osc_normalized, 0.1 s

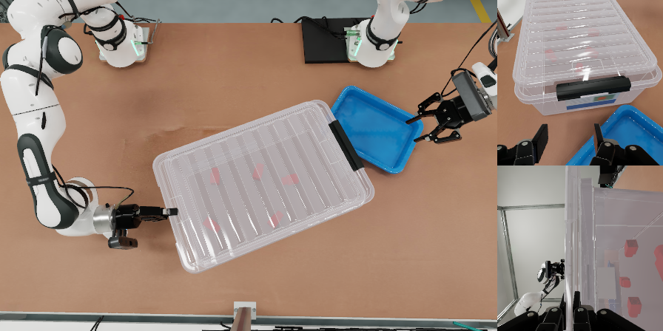R 705 -204 176, -9 99 6, -1 6 -100, 10. L 487 488 290, 15 -69 -71, -98 -22 1, 55. Camera 865 35 1058, -33 -2 -94, -1 100 -2

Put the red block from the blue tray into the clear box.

[0.000, -0.001, -0.002, 0.000, 0.000, 0.000, 0.06, 0.000, 0.000, 0.000, 0.000, 0.000, 0.000, -0.26]
